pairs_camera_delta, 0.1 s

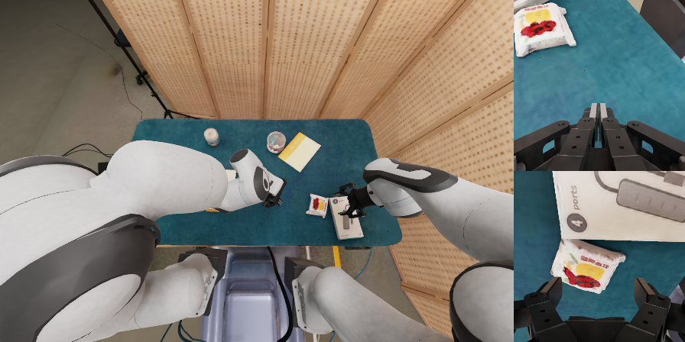R 361 147 745, -47 39 79, 12 91 -39, 70. L 97 138 759, 47 58 67, -53 79 -31, 1. Camera 846, 0 -37 -93

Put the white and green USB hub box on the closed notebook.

R: position x=+30 y=+11 z=+5 rotation rx=-0.6 ry=-0.6 rz=-0.4 grip=-1 | L: position x=+36 y=+11 z=+2 rotation rx=+0.4 ry=-5.1 rz=-4.9 grip=-1
